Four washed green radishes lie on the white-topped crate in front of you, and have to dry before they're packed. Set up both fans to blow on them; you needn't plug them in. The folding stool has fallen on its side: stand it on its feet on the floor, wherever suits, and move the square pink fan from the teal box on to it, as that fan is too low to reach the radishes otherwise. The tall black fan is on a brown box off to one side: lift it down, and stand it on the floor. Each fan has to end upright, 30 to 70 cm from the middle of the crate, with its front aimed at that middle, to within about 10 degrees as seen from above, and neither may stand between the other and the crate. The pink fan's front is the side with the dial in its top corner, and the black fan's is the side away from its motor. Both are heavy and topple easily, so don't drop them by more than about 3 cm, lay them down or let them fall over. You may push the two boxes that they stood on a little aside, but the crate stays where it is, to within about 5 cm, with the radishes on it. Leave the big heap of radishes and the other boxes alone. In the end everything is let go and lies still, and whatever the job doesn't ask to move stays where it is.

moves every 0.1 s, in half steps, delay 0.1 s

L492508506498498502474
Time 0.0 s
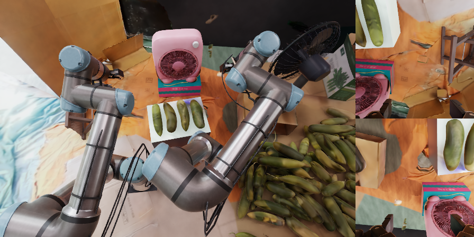C562 R560668397494589545400497493087 L416663386495587549401500488087

L481518511498498502474
L459540524494496504474
L440558535494494506490
L414582550490492508489
L393602561488490509500
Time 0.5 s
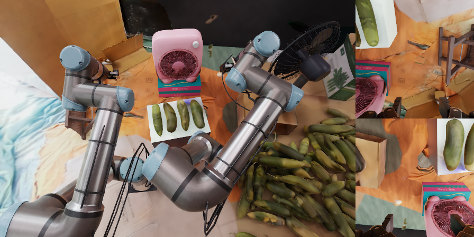C562 R560668397494589545400497493087 L412667388492588547401498487061

L377616569486488509500
L367626572486488509500
L359630570488490509500
L355632568488490507500
L349632557492492506500
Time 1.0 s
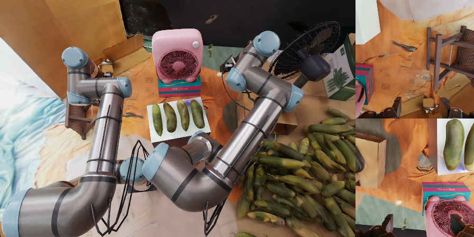C562 R560668397494589545400497493087 L394684399485590540402492482061

L344632549494492504500
L338628533500494502500
L335624521504496500500
L330620504510496498500
L328616490514498497500
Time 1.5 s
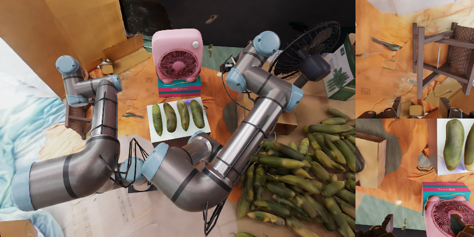C562 R560668397494589545400497493087 L371703406482591538403490478061

L327612478518498497500
L325608468520500495500
L326606460524500497500
L326604454526500497500
L326604450528502497500
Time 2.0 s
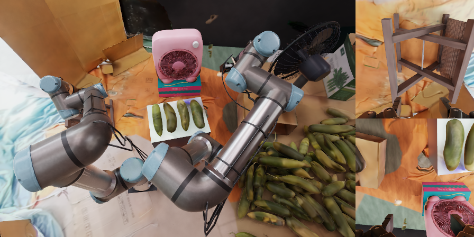C562 R560668397494589545400497493087 L345720403484588546403495477061

L328604448528502499500
L340596453528502499500
L354586455526500501500
L384568463522500501500
L409554470518500501500
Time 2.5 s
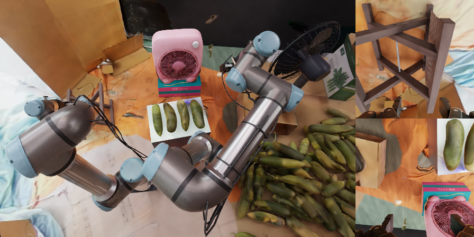C562 R560668397494589545400497493087 L321735396486581557403499477061

L439534481512500501500
L462520488506500500500
L478510495
L488504497
L494502500
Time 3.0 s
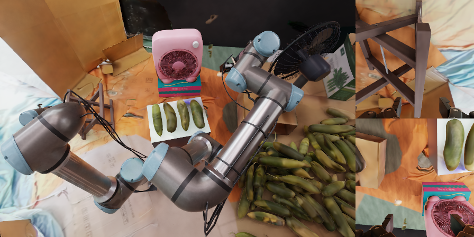C562 R560668397494589545400497493087 L312741393485577562403500477061

hold
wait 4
L500508508
L497518516
L494542536502500500500
L490562554
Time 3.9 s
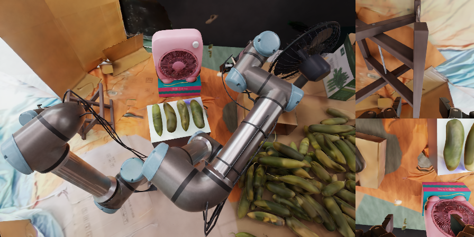C562 R560668397494589545400497493087 L311742393485577562403500477061

L487576563
L487582569
L487576563
L490568556
L492552544
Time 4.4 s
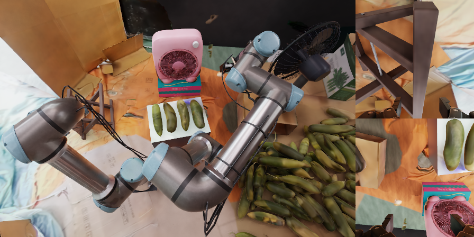C562 R560668397494589545400497493087 L309752402485576563403500477061

L495538532
L497524522
L499514514
L502508508500502500460
L502506504500502500460
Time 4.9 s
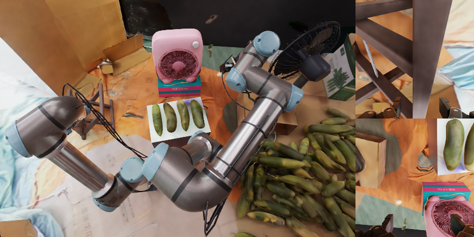C562 R560668397494589545400497493087 L308757407485576563403500477061

L502504502500502500460
hold
L502500500500500500460
L500500500500500500470
L500500500500500500478
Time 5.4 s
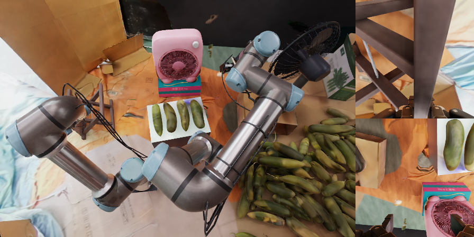C562 R560668397494589545400497493087 L308758407486576563403500478022

L500500500500500500478
L508490502500500504478
L516482503498500508490
L536460508497500518490
L552440512495500526490
L577418517492500538490
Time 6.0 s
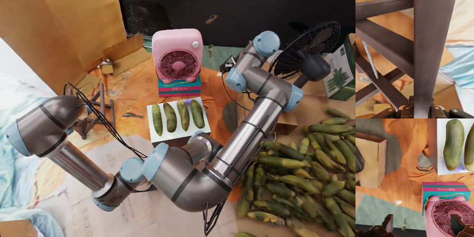C562 R560668397494589545400497493087 L310757408483577562403497478021

L595402522490500546490
L613394529490502552490
L623392533492506556490
L630396542494516556490
L634404550496526556490
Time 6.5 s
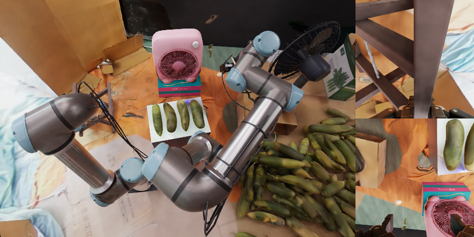C562 R560668397494589545400497493087 L325744411467574558406473480021

L634416558498540552490
L631426564500552548490
L627440564502562542490
L623452564502570538490
L617462559505576530490
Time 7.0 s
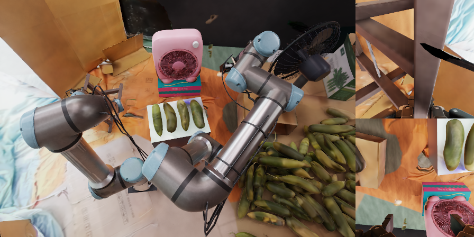C562 R560668397494589545400497493087 L345733420462566565414449501021

L612470557507580526490
L606476551507582520490
L602482547509582518490
L596486542509582514490
L594486540509584512490
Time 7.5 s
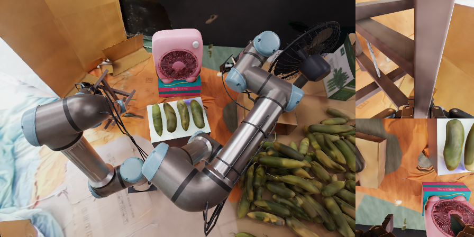C562 R560668397494589545400497493087 L362730428484561578428439533021

L590488536510584508490
L589490532508584506490
L587492526508584504490
L587492524508584504490
L585492520508584504490
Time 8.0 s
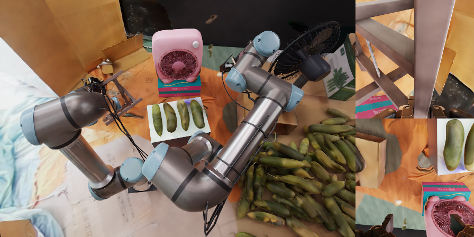C562 R560668397494589545400497493087 L376729434517558580452434558021

L585492518510584502490
L583492514510584502490
L582490510512584501490
L578490503512584501490
L574490499514584499490
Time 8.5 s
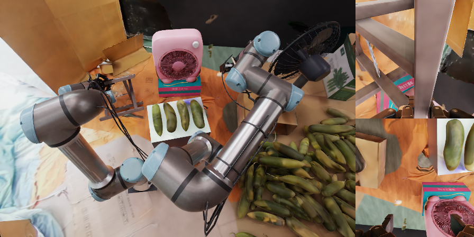C562 R560668397494589545400497493087 L389729436549556567482431570021

L568492495516582499490
L564492491518580497490
L557494485522578495490
L551494480524576493490
L539498474527570489490
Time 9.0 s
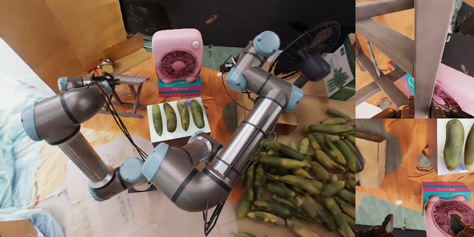C562 R560668397494589545400497493087 L399729435573552544512426566021

L529502467529566487490
L518510459535558482490
L508520450537550480490
L497534440543538474490
L489546431547528470490
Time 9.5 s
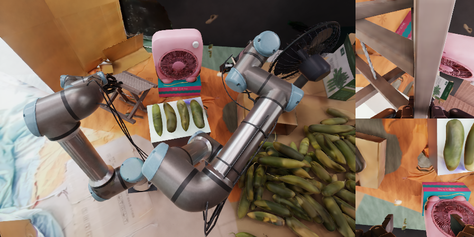C562 R560668397494589545400497493087 L404731430588541523527416547022

L483560423549518468490
L482570419550510466490
L481578421550504466490
L483586423548500466490
L487584431543498468490
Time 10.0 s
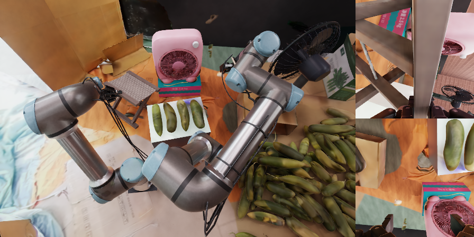C562 R560668397494589545400497493087 L402741418596520521516404521022

L491584440537498472490
L494568454529498477490
L496554466523498481490
L497536478515498489490
L497520486508498492490
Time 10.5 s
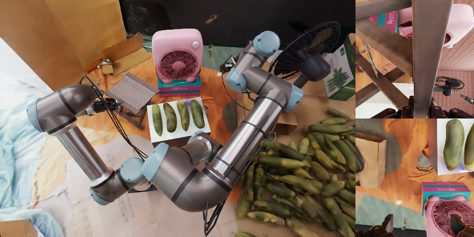C562 R560668397494589545400497493087 L401753410597503523502400503021

L498510492504498496490
L498504496
hold
hold
hold
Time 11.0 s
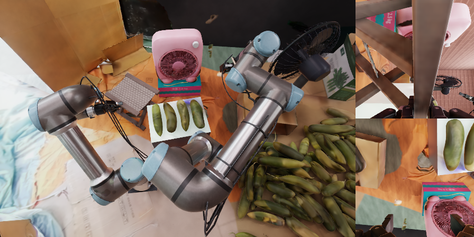C562 R560668397494589545400497493087 L401755409597500524500400500021

hold
hold
hold
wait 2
R500502506498502502474 L500500500500500500534
R499504512498504502474 L500500500500500500534
